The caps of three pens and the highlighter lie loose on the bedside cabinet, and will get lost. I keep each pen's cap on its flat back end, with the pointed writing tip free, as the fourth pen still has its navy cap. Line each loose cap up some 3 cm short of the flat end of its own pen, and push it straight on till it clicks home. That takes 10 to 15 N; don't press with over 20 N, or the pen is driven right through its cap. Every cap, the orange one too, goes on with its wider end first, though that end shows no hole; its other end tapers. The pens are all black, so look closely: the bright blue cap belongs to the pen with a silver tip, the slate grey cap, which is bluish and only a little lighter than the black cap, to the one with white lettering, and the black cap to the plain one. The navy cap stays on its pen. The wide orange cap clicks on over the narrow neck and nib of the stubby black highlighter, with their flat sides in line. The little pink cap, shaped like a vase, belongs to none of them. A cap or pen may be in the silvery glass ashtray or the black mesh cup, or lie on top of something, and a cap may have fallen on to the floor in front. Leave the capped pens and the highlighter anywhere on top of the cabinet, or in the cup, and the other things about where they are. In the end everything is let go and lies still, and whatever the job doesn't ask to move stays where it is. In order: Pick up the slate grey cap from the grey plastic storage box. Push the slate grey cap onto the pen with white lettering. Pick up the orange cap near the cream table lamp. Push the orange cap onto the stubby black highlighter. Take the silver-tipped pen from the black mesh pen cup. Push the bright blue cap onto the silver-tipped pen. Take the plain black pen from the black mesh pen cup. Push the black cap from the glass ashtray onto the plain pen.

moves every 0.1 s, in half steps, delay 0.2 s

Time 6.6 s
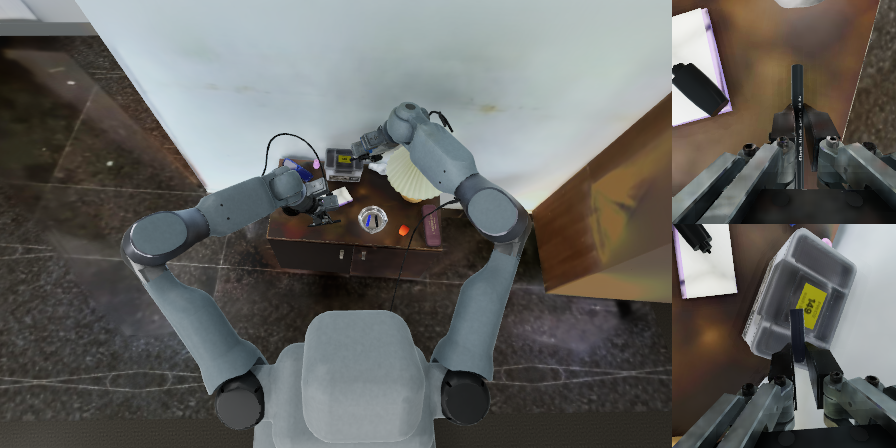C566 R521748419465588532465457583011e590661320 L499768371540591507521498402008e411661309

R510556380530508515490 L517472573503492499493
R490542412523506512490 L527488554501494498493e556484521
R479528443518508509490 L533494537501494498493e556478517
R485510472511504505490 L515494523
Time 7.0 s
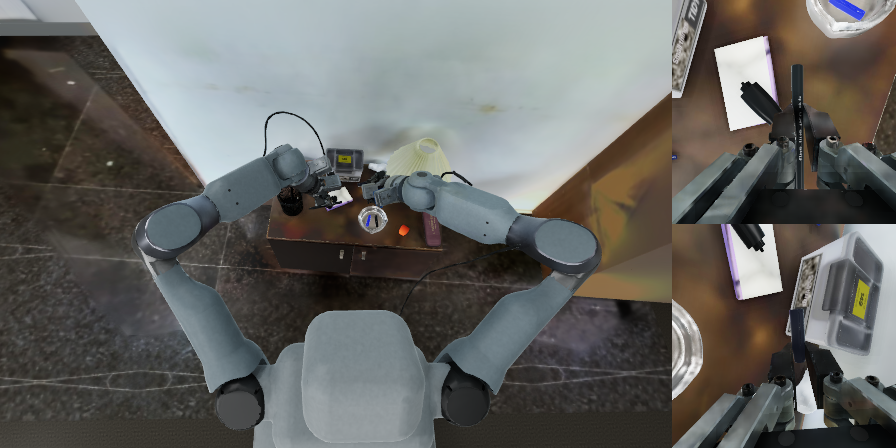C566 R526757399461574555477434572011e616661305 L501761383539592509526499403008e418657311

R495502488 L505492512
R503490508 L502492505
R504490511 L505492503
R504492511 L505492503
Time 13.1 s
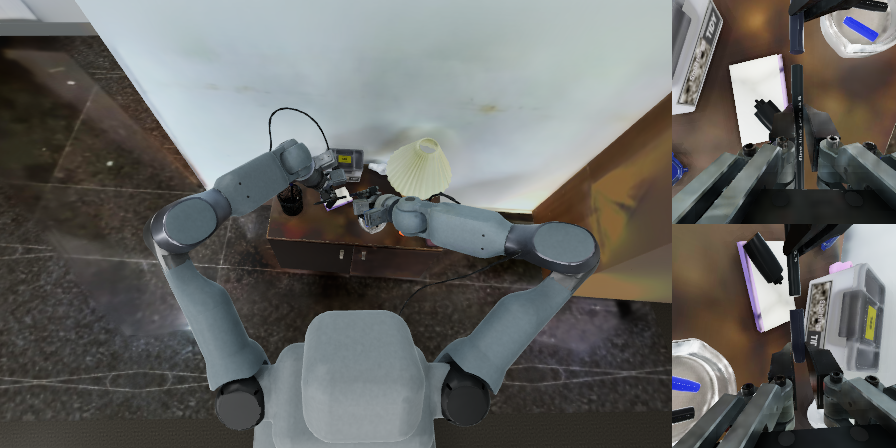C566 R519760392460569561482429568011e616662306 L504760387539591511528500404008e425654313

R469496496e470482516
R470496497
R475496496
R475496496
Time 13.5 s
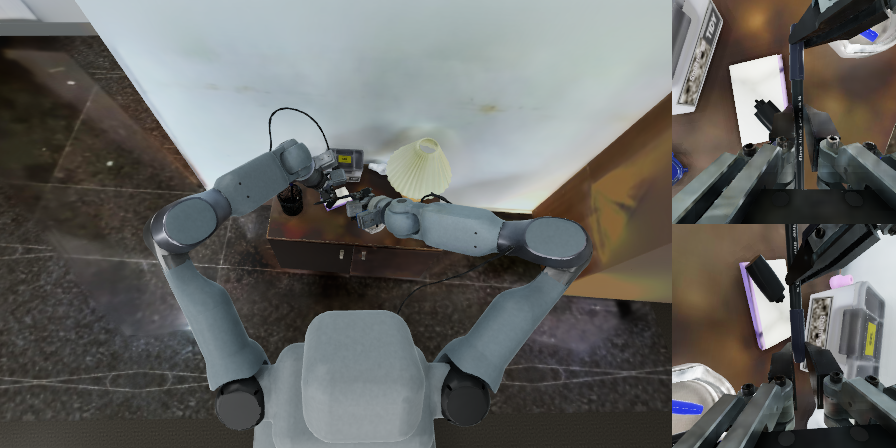C566 R514760391460569561481429568011e612660308 L504760387539591511528500404008e425654313

R469496496e470484512
R471494495e471478510 L504498500
R474492494 L509496500
R480492495 L511496501
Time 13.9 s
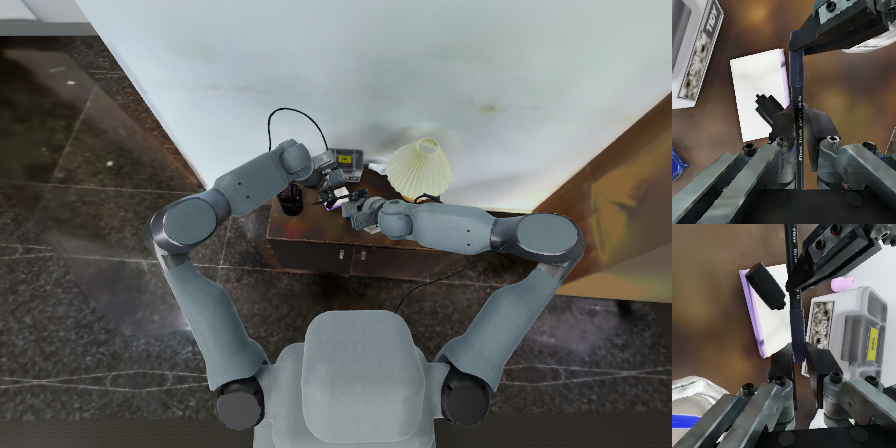C566 R512760391462569562482429568011e608659310 L502761387538592511529500404008e424654313

R480492495 L512496499
R496492498 L510496498
R514492503 L510496498
R512492504e505486489 L510496498
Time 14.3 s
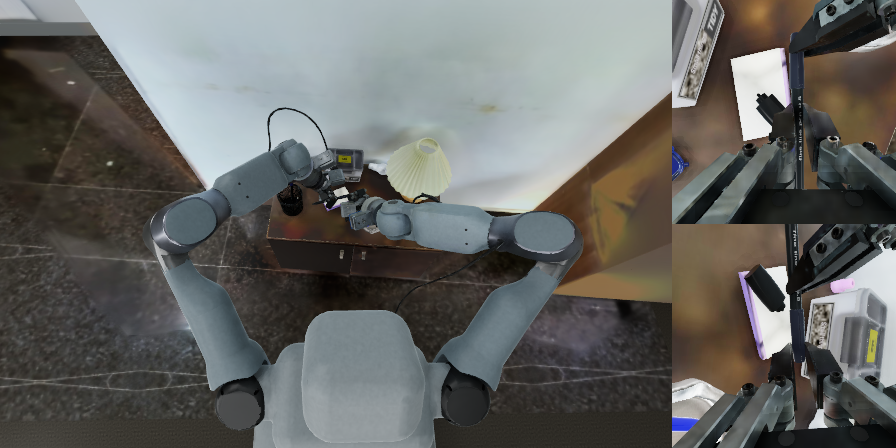C566 R511760391462569562482429568011e607658310 L502761387538592511529500404008e424654313

R505496503e496488496 L504498500
R501496503
R501496503
R499496502
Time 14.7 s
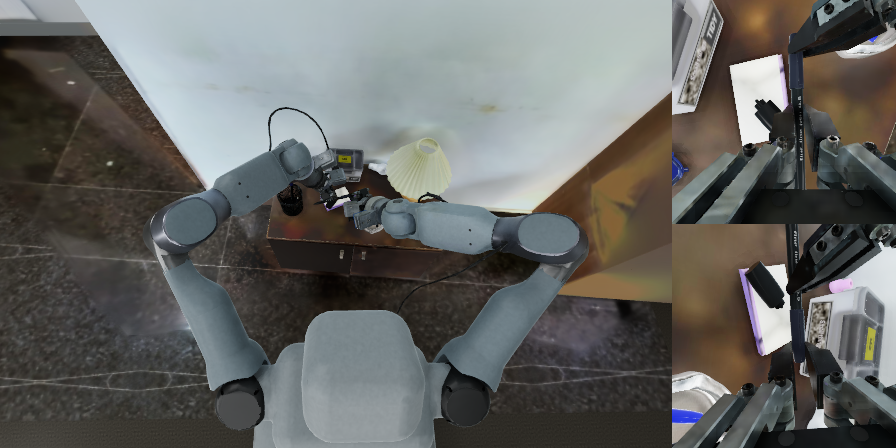C566 R513760391460569561481429568011e608656309 L504760387539591511528499404008e424654313

R499496502
R499496502
R499496502
R498496504
R498496504
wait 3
R499498502500500500517
R500498500500500500517
R500498500500500500515
R500500500500502500505
hold
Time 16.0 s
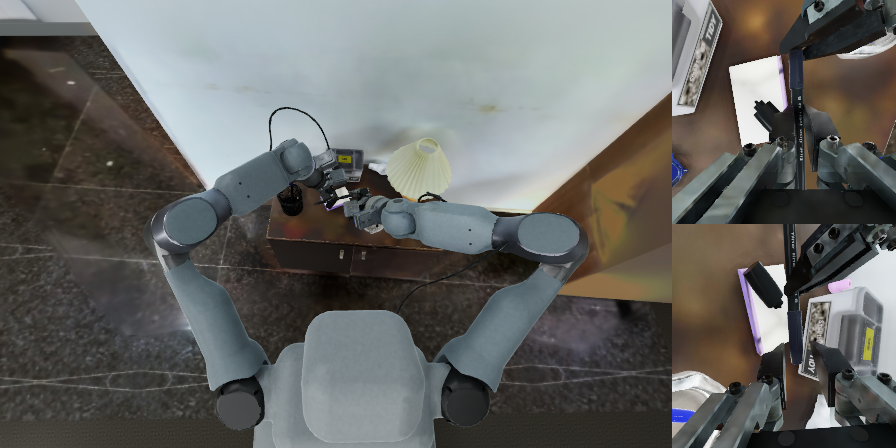C566 R513759391460568561481429568024e607656309 L504760387539591511528499404008e425654313

hold
R501504498
hold
R512484484
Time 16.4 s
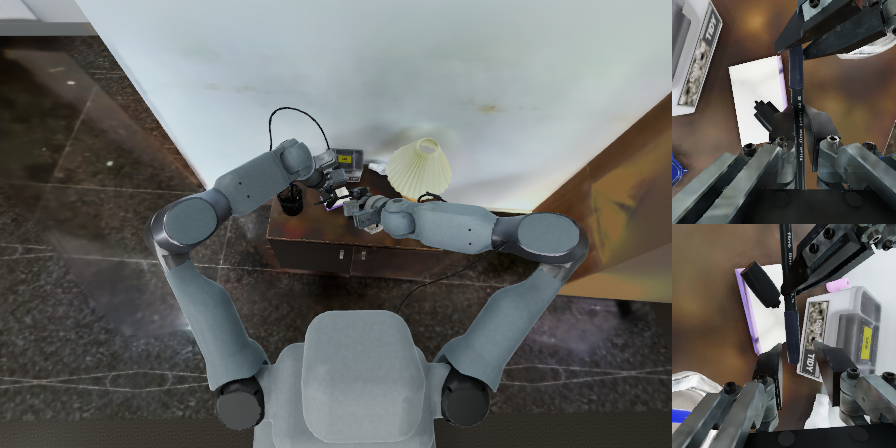C566 R513759391461568562482429568027e608656308 L504760387539591511528499404008e425654313

R521464470
R554448446495494487508 L501502498500498500493
R577446426492488476508 L502504496500494500493e514480494
R598466428490482462519 L512526477500478500493e509478491
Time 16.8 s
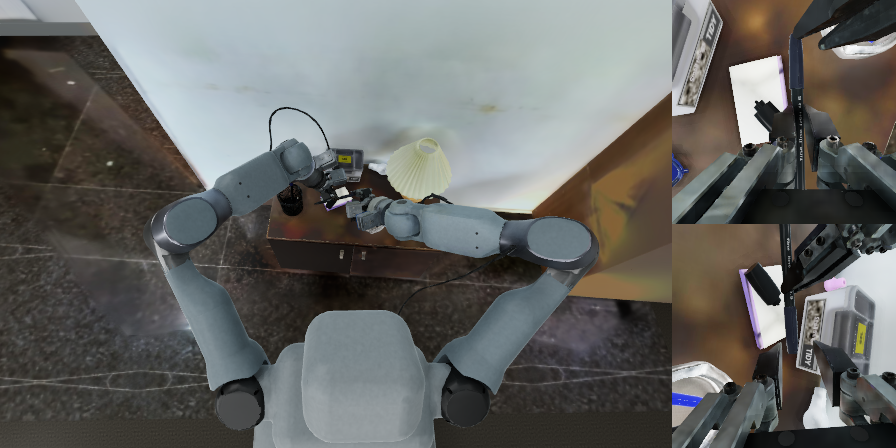C566 R516755387461570560480430568028e610652303 L504760387539591511528500404008e425654313

R612496433486478448516e485420428 L517550461501466503493
R605518450486480446519e461434461 L520572447497472501493
R593528466489480450512 L518578455496480498493e513510513
R571534475490484462511 L510566471496490498493e527504513
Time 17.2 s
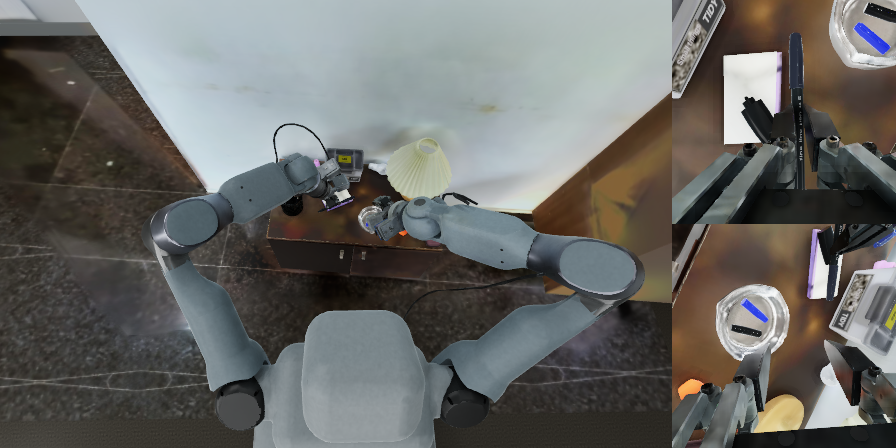C566 R535751373477584549451446569048e612639289 L506766384536591519545501411008e426652312

R552528486492490471506 L501552485
R528514494495496484500 L497526496
R509504500 L500510496
hold
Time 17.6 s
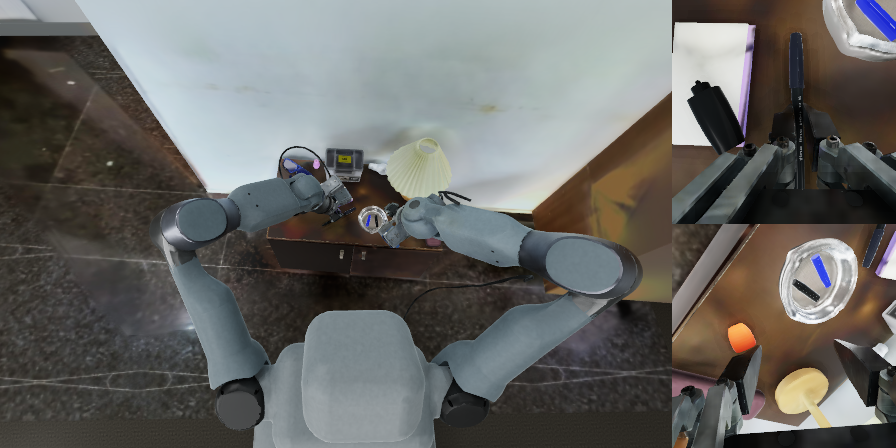C566 R548756368494591542433466566060e605632288 L508777379536591520551499414008e428654315

hold
hold
hold
L500500500500498500521
L500500500500498500521
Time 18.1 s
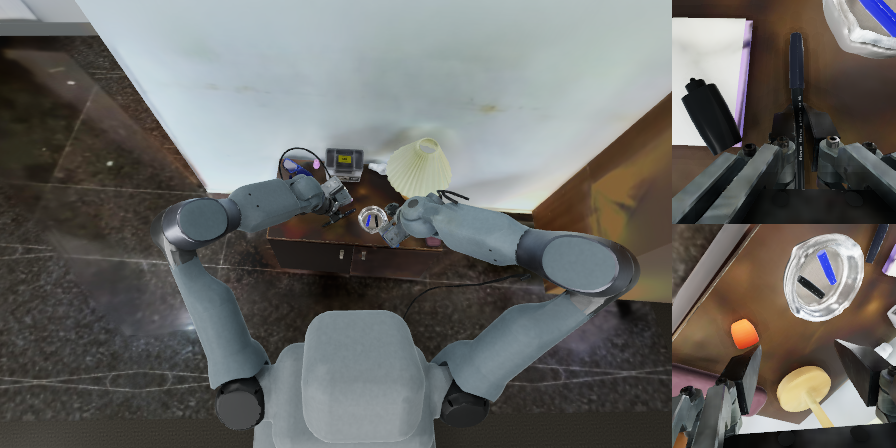C566 R548757368496591541432467566060e603632289 L508778379536591520551499414008e428655315

L500500500500500500517
L502500501500500500505
hold
hold
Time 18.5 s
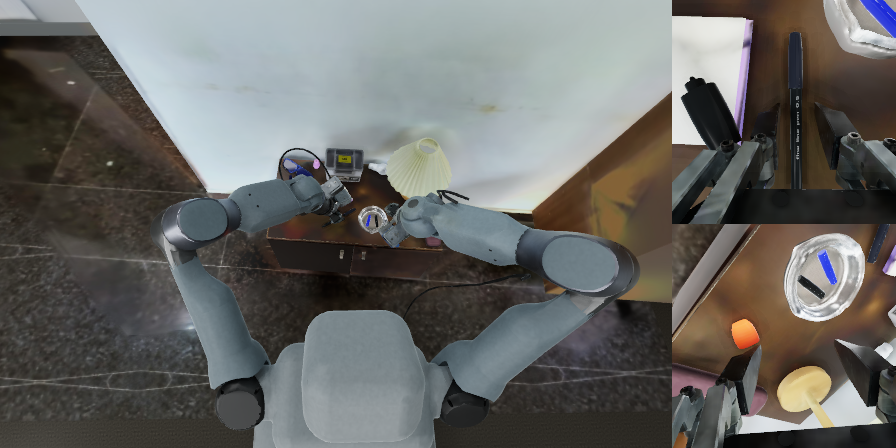C566 R549757368496591541432467566060e603632289 L508778379536591521552499414027e428654315

hold
R508504497497496492500 L494470499
R513506495496492485500 L486440497500498500500
R525512495494490477500 L470410512502478501523
R536520491492488471500 L458402522500460500523e497430447
R538524492493488470500 L460432531503452499528e515440461
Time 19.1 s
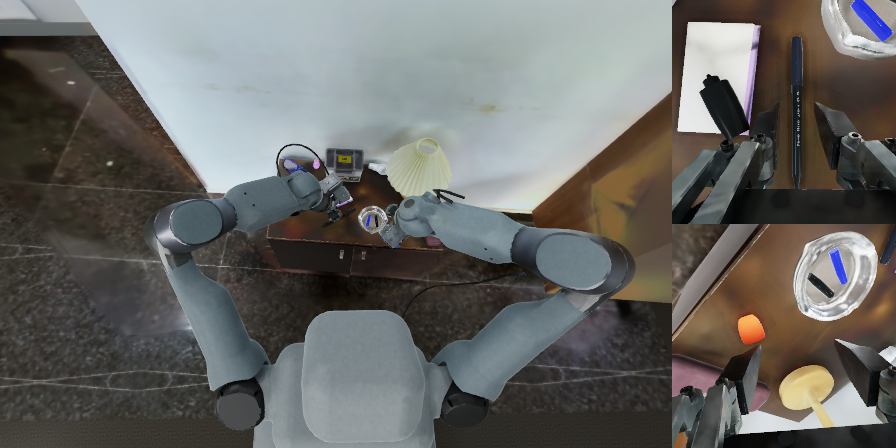C566 R550758367501592539428474564060e600630290 L506771379534592522555499417030e427650312

R535526493492488471500 L457472541503450504516
R527524495494490477500 L471510526499460502510
R520522501494492481500 L484520523500468500500
R511514501496496489500e493512519 L492516512500482500500e519500507
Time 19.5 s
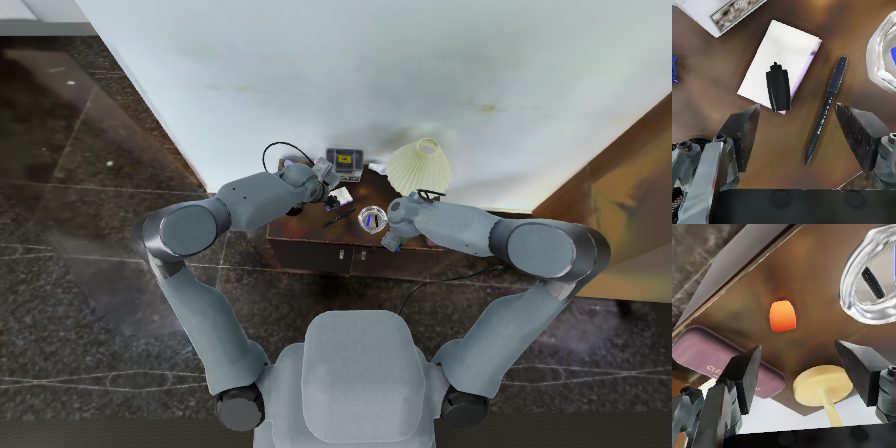C566 R557763365517592535419493558060e590629295 L498760386525591532580499440060e428641306

R504504502e509510509 L498506504
hold
hold
hold
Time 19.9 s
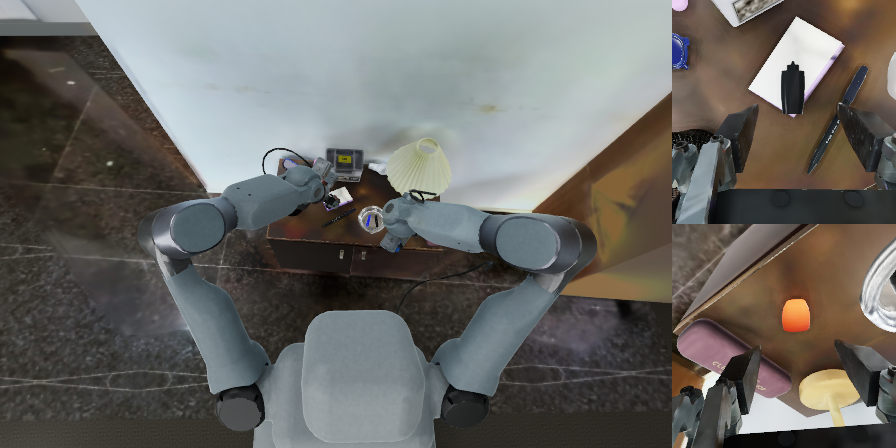C566 R559765365522592533417500556060e587630298 L497762388521591535586499449062e431641307

hold
R504522506500500500491 L501522507500502500488
R505544512500502500491 L504544511500504500488
R509554513500502500489 L504558509499504502487
R509554513500502500494e510542538 L504556509499502502494
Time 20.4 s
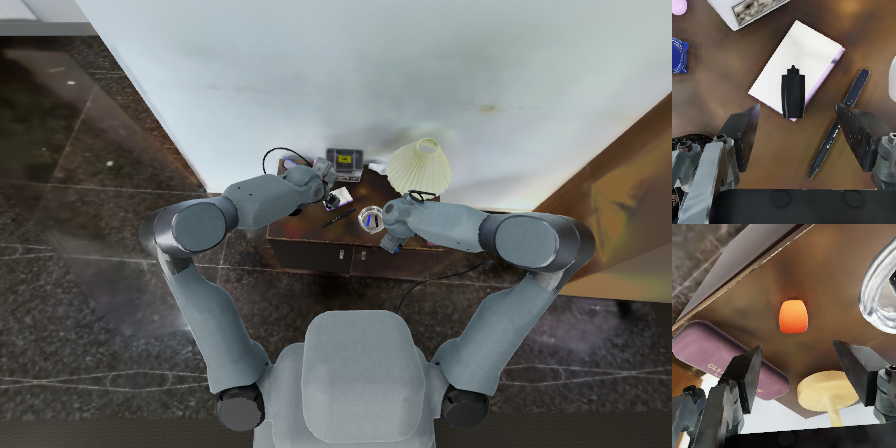C566 R559768366522592533417499556056e587632299 L497764389522591535586499448056e432642308

R507542508e516538530 L504542506
R503532504 L500532504e494528517
R500514504 L500518504e490520511
R501508503 L502510501
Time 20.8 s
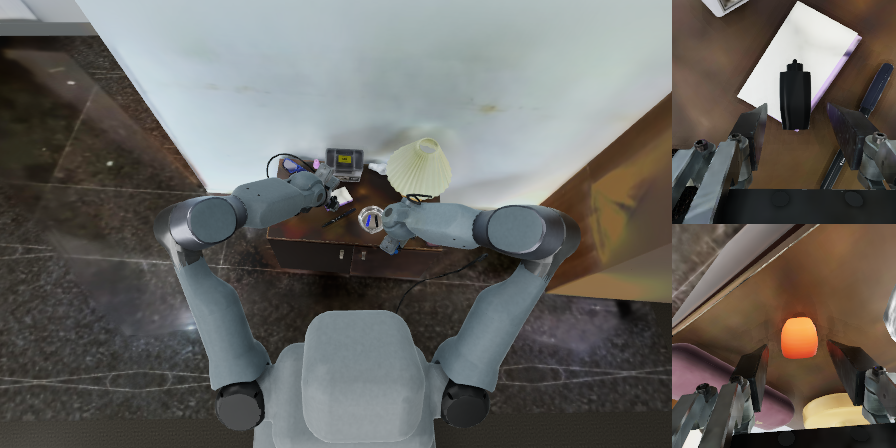C566 R561777368523592533418500557048e588638306 L498774390522591534585500447047e434648313

R501504503500500500460 L499502502501500498460
R501502503500500500460 L499502502501500498460
R502502501500500500462e513508502 L498502499500500500464
R500502500500500500474e513508502 L501502498500500500476
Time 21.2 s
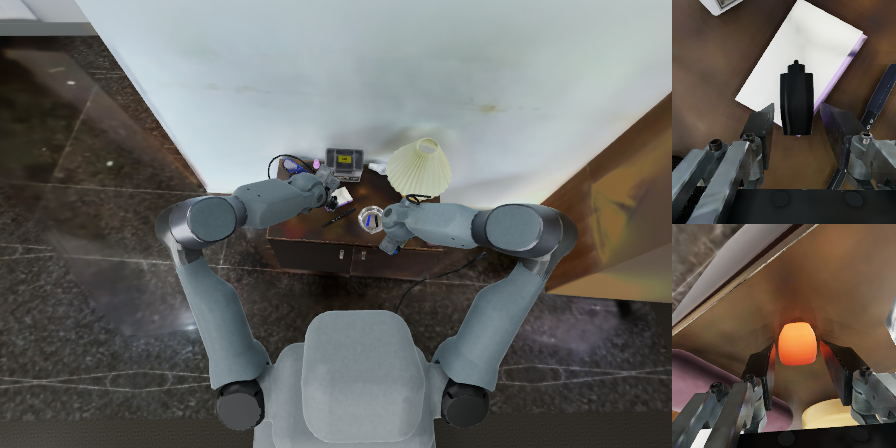C566 R561778368522592533418499557032e589640307 L498776391522591535585500447031e433650314

R499502497500500500474 L501502498500500500476
R498502499500500500474 L501502498500500500476
hold
L500502496
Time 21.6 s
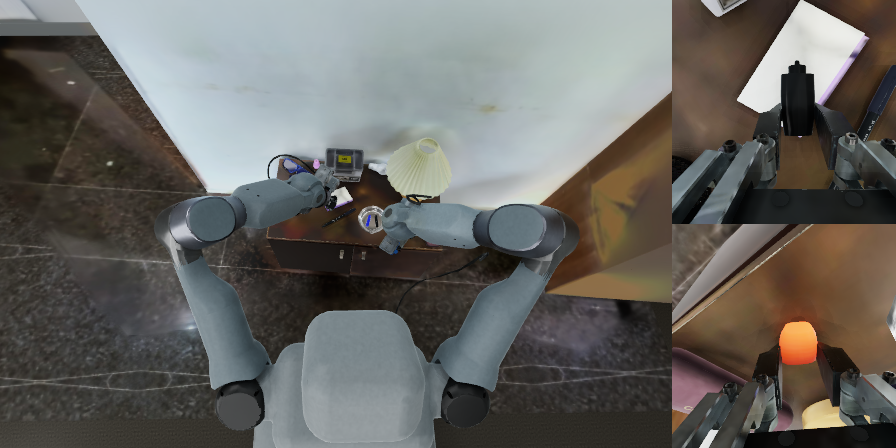C566 R561778369523591534418499557027e590641307 L498776391522591535585500447025e433650314

L500502496
hold
hold
hold
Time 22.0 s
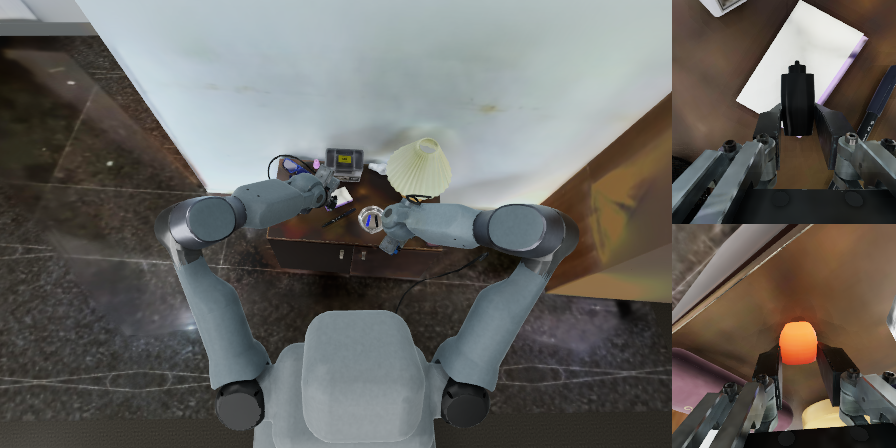C566 R561778369523591534418499558027e590640307 L499776391522591535585500447025e432650314

R497476496 L499480497
R493452496 L500458496
R475434496502474501490 L502438492500520500490
R461432494502450501490 L503432486500542500490
R454444484500442500490 L497444483503550499490
R450458484501440498490 L500454482503554499490
